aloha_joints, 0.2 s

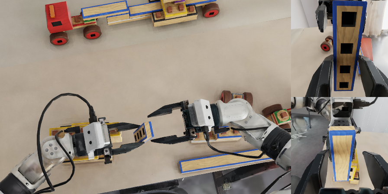R joints -73 -79 79 -12 83 -25 51, 236 -19 220, -9 99 -9, 99 10 10, 47. L joints -51 83 -54 -28 -70 -6 -36, 230 18 190, 11 -98 -15, -99 -10 -10, 31. Camera 70 17 929, 31 -3 -95, -10 -100 0
[-0.896, 1.444, -0.942, -0.488, -1.226, -0.112, -0.624, 0.38, -1.272, -1.378, 1.379, -0.214, 1.456, -0.436, 0.893, 0.58]

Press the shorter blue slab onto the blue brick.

[-0.895, 1.443, -0.942, -0.490, -1.225, -0.113, -0.623, 0.00, -1.280, -1.358, 1.379, -0.234, 1.444, -0.424, 0.863, 0.59]
